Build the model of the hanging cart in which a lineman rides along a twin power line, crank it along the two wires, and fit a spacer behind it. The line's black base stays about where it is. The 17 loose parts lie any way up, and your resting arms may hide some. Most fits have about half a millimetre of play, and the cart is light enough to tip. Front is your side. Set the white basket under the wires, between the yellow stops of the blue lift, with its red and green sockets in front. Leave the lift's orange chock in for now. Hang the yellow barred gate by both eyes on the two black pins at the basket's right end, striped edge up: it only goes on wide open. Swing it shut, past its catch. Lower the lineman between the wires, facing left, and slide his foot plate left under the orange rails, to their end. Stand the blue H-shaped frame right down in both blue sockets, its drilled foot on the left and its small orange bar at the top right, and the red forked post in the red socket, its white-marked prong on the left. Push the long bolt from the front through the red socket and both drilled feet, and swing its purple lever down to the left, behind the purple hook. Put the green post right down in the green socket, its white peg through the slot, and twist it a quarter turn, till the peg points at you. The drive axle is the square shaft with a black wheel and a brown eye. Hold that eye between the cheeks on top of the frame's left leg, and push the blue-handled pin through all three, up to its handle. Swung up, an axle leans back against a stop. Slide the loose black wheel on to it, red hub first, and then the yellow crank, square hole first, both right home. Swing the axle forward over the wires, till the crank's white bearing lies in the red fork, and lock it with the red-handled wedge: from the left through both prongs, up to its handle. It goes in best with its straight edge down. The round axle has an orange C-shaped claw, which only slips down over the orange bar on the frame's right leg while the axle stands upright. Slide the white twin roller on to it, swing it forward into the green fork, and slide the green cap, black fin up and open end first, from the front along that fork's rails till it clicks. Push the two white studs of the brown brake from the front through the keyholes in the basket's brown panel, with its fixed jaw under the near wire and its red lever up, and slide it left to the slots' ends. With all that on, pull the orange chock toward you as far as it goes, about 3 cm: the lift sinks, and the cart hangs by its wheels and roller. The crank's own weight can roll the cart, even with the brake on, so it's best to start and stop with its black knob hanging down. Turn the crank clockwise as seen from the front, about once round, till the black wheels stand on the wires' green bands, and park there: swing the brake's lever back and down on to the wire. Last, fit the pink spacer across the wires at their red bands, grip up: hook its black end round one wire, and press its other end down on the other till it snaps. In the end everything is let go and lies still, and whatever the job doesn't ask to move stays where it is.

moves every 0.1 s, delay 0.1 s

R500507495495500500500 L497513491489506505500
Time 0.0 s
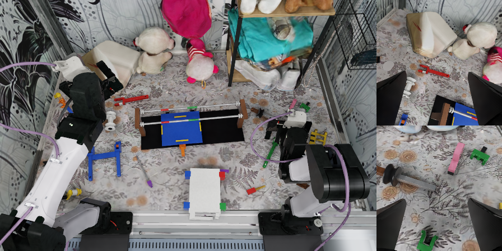C561 R585730377516527595599496484090 L428666384471523593590472535090

R500513489489500500500 L495526483478513510500
R500505486487500500500 L482529464467519514500
R500492486487500500500 L470521449462522515500
R500468491491500500500 L467502436466522510500
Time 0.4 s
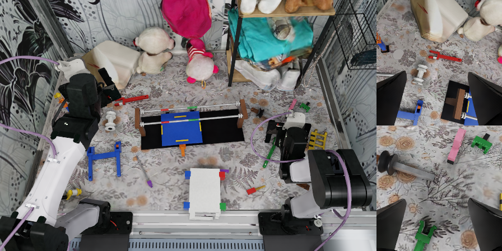C561 R585732373516536592599495485090 L424675379477541588594486531090

R501453495492500500500 L471491427470523506500
R500440496492500500500 L482486431478519502500
R500437493490500500500 L491484439485516500500
R501443485484500502500 L496484460493510501500
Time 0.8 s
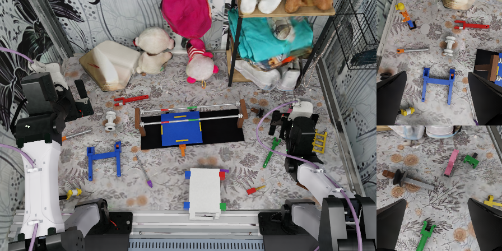C561 R585713374516535592599495485090 L410671361483562577597498523090

R503449479479499503500 L495482476499505502500
R505455468474500505500 L496484489501503503500
R506458459472500506500 L498486496502503503500
R503458449473501507500 L501488498503503502500
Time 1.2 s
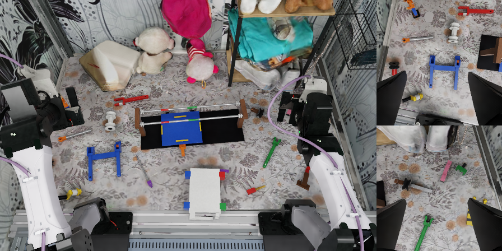C561 R586691371516545588599495485090 L408669354485565574598499520090

R501459443474501508500 L501489499503502502500
R499464447478501507500 L500489500503502501500
R499466452484501507500 L500489499503501501500
R499473469491501505500 L500489500503501501500
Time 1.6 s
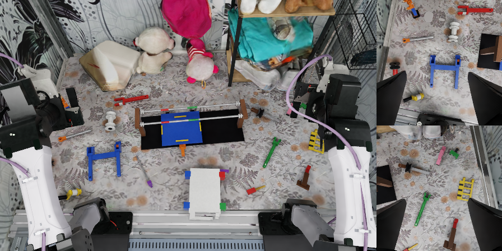C561 R588674359515559579599497484090 L408668354486565574598500519090

R500476483498501503500 L501492500
R499484493 L501496500
R499490497
R500492499
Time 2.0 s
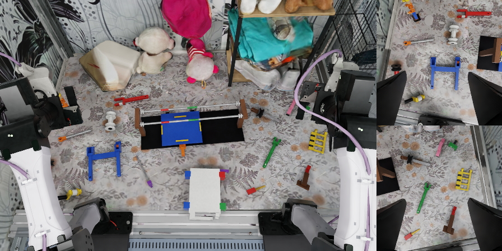C561 R588668354514563577599499483090 L408666354486564576598500518090

R500492500
R500491501
R500490501
R500491501
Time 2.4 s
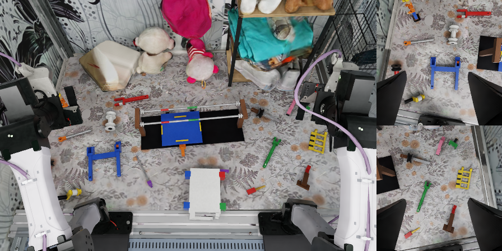C561 R588668354513564576599499483090 L408666354486563576598500518090

R501494500
hold
hold
hold
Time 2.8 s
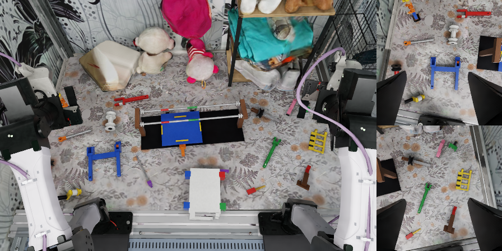C561 R588666354514562577599500483090 L408666354486563576598500518090

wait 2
R489504496500490500500
R478509492500481500500
R462522479499468498500
R451536467498459497500
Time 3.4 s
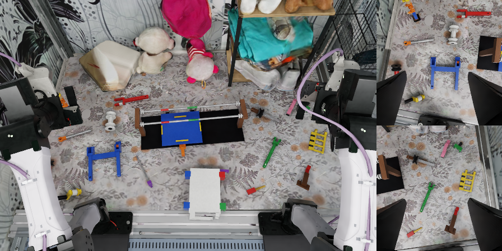C561 R585666353507562578600501490090 L408666354486563576598500518090

R444548458497453496493
R441551455497451495493
R443554455496453495489
R447556455495455495494
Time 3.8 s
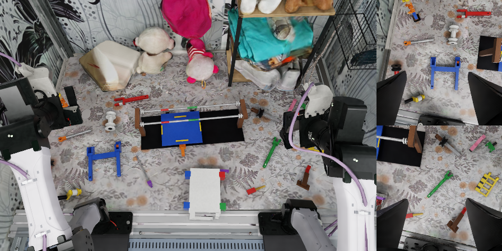C561 R571677341478562575595499530083 L408666354486563576598500518090

R448556456495456495490
R448555458496457496494
R447552461498458497493
R449545466501460498500
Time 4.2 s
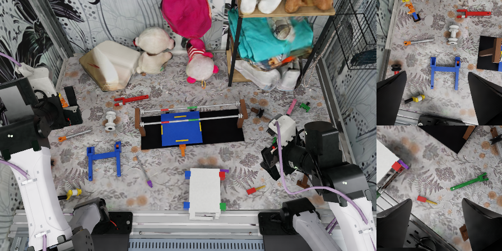C561 R552694324446567552568498573072 L408666354486563576598500518090

R450540469503463500500
R450538471504465501500
R452543467502468501500
R454545464501470501500
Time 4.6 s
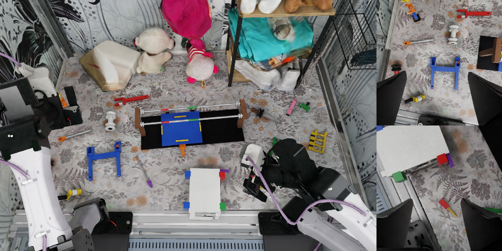C561 R539704313431567527535498594070 L408666354486563576598500518090

R467544467499477499500
R479543471498483497500
R490533482499491496500
R496525488499496497500
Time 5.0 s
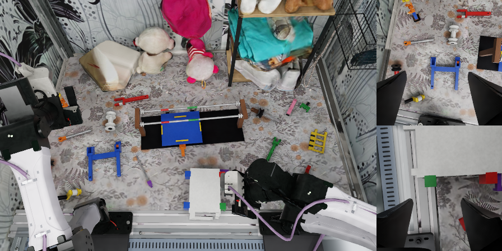C561 R529717301428569505506500600070 L408666354486563576598500518090

R499516495
R500513499
R501513501
R502513500
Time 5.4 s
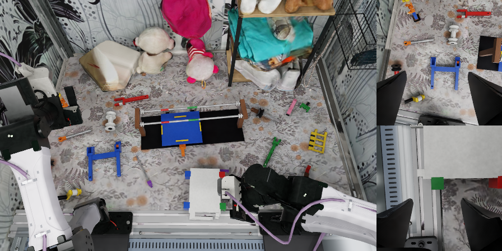C561 R528719299428570502504501600070 L408666354486563576598500518090

R502513500
R503513500
R502510500
R501505500
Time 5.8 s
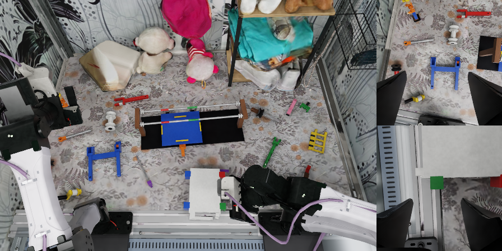C561 R529721299429571503505501600070 L408666354486563576598500518090

hold
hold
hold
hold
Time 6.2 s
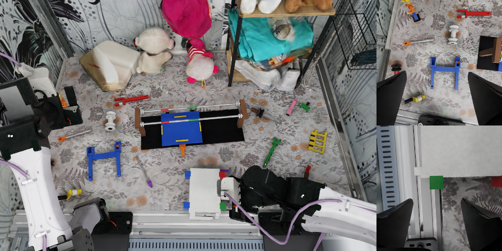C561 R529722299429571503505501600070 L408666354486563576598500518090

hold
R492499501501499503487
R485498503502499507487
R479505504501499507471
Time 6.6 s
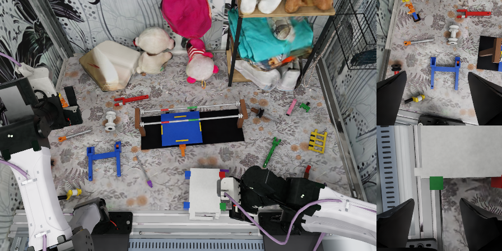C561 R528722300429570503504500600062 L408666354486563576598500518090

R477511504500499507479
R482516501499499502485
R487518499498500500500
R491511497498500500500
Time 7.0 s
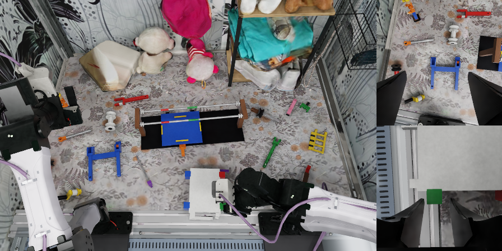C561 R524727300428569502503500600037 L408666354486563576598500518090

R495508499499501499500
R497504500
R498500501
hold
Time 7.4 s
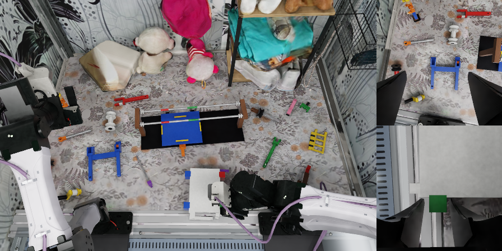C561 R523731299429571501502502600037 L408666354486563576598500518090

hold
hold
hold
R499500500499500500462
R499500500499500500462
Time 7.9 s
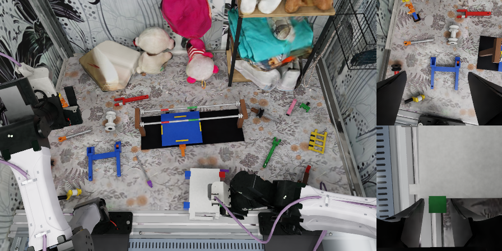C561 R523731299429571501503502600030 L408666354486563576598500518090

R499500500500500500476
R499499499500500501480
R500499499500500501480
R500500500499500500480
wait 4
R500491495497498500490 L513499501502511499500
R501483491494497500490 L527497502505523498500
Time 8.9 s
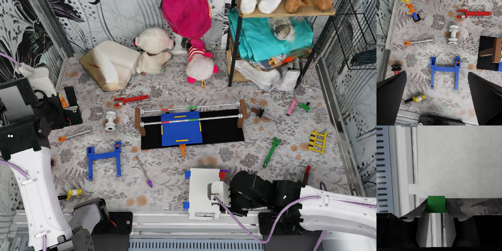C561 R522730299429570501503502600020 L408666354486563576598500517090

R492459492485503513490 L546495499510538496495
R484437494476509525490 L558496495514549496495
R478420506473516538490 L564499492515555495477
R472408516474520546490 L567502491516557495481
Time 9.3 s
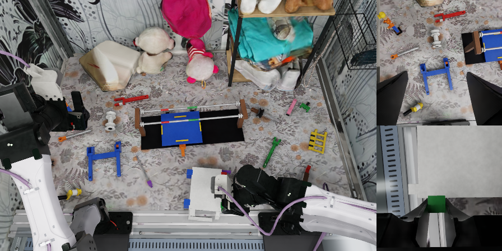C561 R522725299423564497511517598020 L418663352511556582599498488083

R472404525476523550490 L569502492516558495468
R474404531479525552490 L569505491515557495481
R481409535479527553490 L572503490516556494471
R487410539479529553490 L574504490516556494483
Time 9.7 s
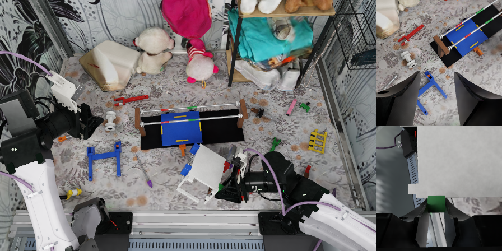C561 R516704307405529512526549583020 L436662350552543574581502442046

R492406543479530556490 L576504489515556493488
R497401547480532558490 L575504490515555493500
R503402550479533558490 L576507491513553494500
R507404551478533559490 L575510489512551494500
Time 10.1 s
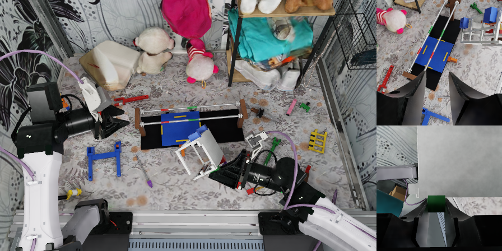C561 R512687319409494541519582555020 L461662347588531535533513406032

R508410549478532557490 L567510490510545495500
R510415549479532555490 L558506490509539495500
R508426543482528546490 L541499492506528495500
R506428537487525539490 L529497491502520495500
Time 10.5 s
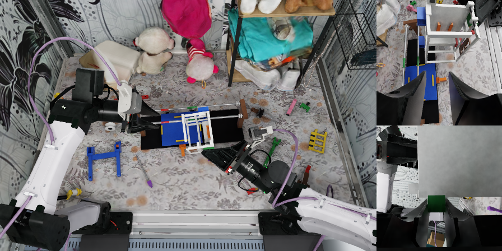C561 R508680330425484564503596528020 L479666346596529502496519402032

R504426523496517532490 L515499489498512496500
R501430511501510526490 L508500489495507496500
R504444504504505520490 L505501489494505497500
R505454502505504515490 L504501490494505497500
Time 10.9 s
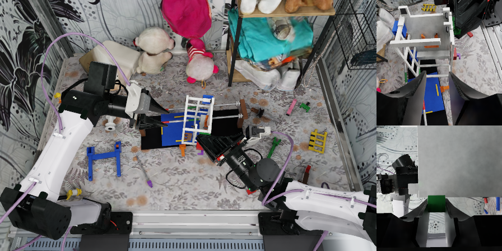C561 R505672337439480576490598517020 L483665346596528494487524404032

R506459501505503513490 L503501490494504497500
R506460501506503512490 L503501491494504497500
R506460500506502512490 L503502492494504498500
R505460499506502512490 L502503493495503499500
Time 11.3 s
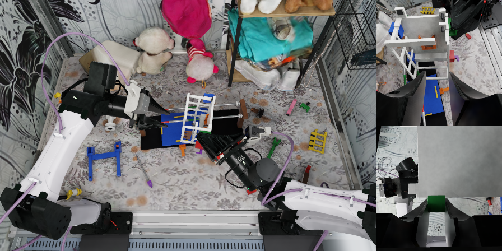C561 R506671338440479578488598517020 L484664345596526492486523404032

R505463499506501511490 L501504496496502500500
R504472498505501508490 L500502498
R503486498503501504490
R502497499
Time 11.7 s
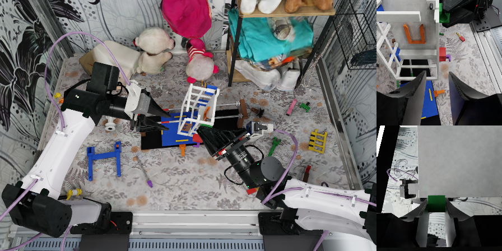C561 R507661338444469577477595522020 L484665343596525488483518403032

R500502499
R500503500
R500504500
R500504500
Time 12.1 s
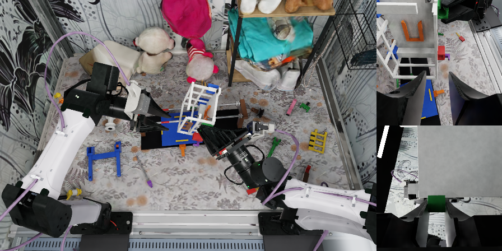C561 R507661338445468577477595522020 L484665343596525488483519403032

R499504500
R499505500
R498505500
R499505500
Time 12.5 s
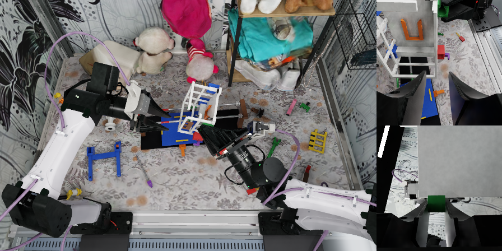C561 R507660338445468577477595523020 L484665343596525488483519403032

R499505500
R499505500
R499504500
R499503500
R499502499
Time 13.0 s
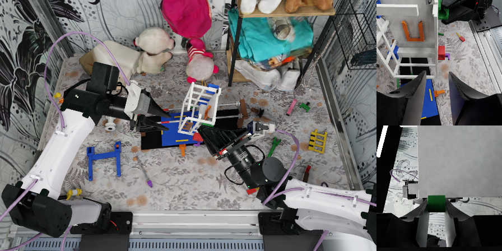C561 R507661338445469577478595523020 L484665343596525488483519403032

R499502499
R499502499 L505499506502498499500
L509497510503498498500
L517499509502498498489
L522504505500498499489
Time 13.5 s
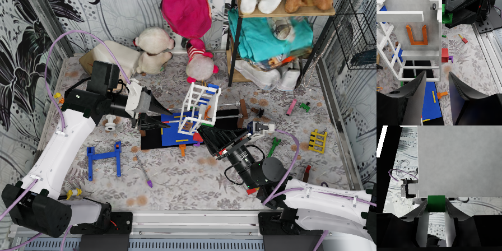C561 R507661338445469577478595523020 L486664345596524489483522404031

L522510500498498501492
L518511497499498502500
L510509497499497502500
L505509496499497502500
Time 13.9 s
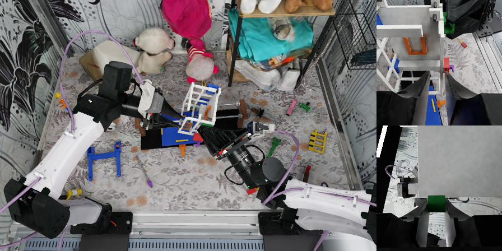C561 R507661338445469577478595523020 L493666344596524486481520404022

L501507498499497502500
L499505498500497501500
L498504499500497501500
L498504499
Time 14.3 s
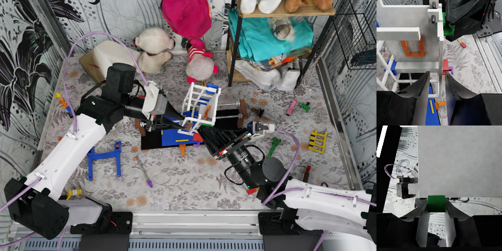C561 R507661338445469577478595523020 L495667344596524486481519404022

L498504499
L498504498
L498503498500498501478
L499502499500499501478
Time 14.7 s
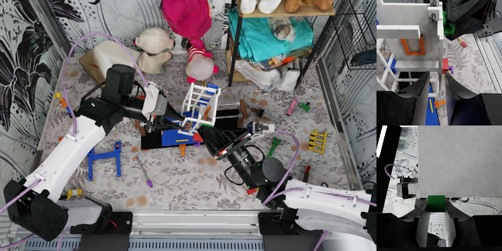C561 R507661337444469577478595522020 L494668344596525488483519403017

L500501501500499500487
L500501502
L500501502
hold
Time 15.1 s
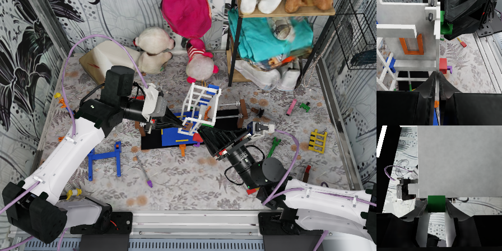C561 R507661337445469577479595522020 L494668343596525488483519403004

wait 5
R499501500
R499503500
R499503500500500500515
R499503499500500500515
R499502499500500500514
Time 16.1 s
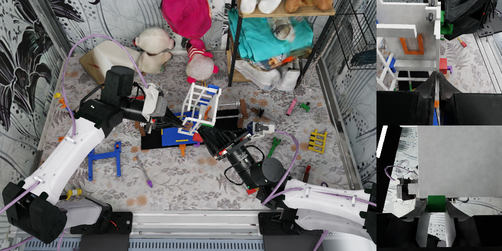C561 R507661337445468577478595523026 L494668343596525489484518403004

R498505501 L501498499
R499506501 L501498499
R499506501 L501498499
R499506501 L500498499
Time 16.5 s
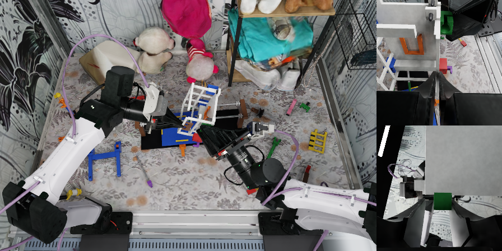C561 R507661337445467577477594524034 L494669343596526489485517403004

R502506499498503498500 L500498499
R506507498497506498500 L501498499
R506507489497506498500 L501498499
R508506483498506497500 L501498499
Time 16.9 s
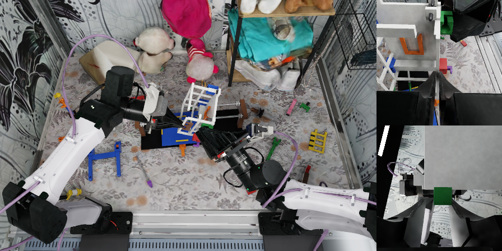C561 R506661335445468577476594523034 L494669343596526489485517403004

R505505482499503497500
R502507487499502496500
R501510497499503495500
R501512502499503495500
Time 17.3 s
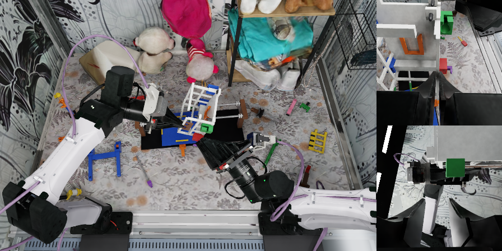C561 R506659327443466575474594523034 L494668344596526489484518403004

R502512505499504495500
R502511505498503495500
R501509505498503496500
R501509505498503496500
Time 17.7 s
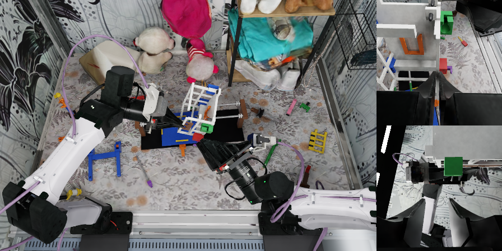C561 R507659327444466575475594523034 L494668344596526489484518403004

R500510505498503495500
R499509504499502496500
R499507502499501496500
R499504501
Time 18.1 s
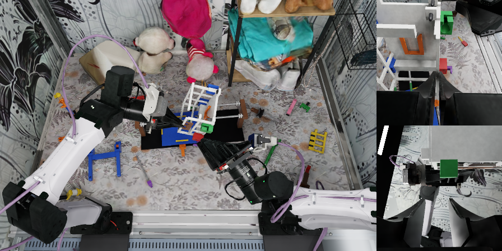C561 R507661328444469577477595522034 L494668344596526489484518403004

R499503500
hold
hold
hold
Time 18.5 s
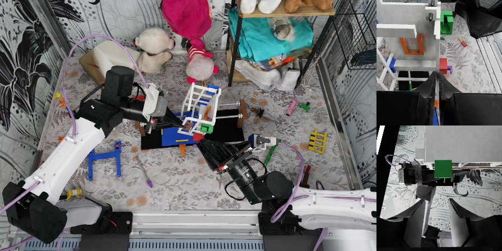C561 R507662328444470577480595522034 L494668343596525489484518403004

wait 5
R498501501500500497500
R496503502499500492500
R496492502500500490500
R497476502501500490500
R500460502504500492500
R502457502505500493500
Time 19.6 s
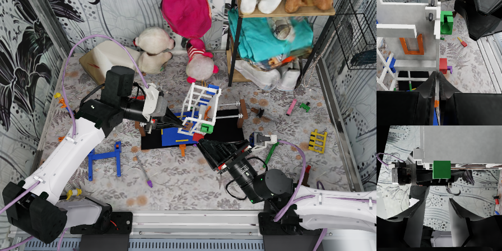C561 R507658328442475578487597522034 L494668343596525489484518403004

R502468502506500488500
R501476502507500485500
R502478501510499479500
R505478500512498476500
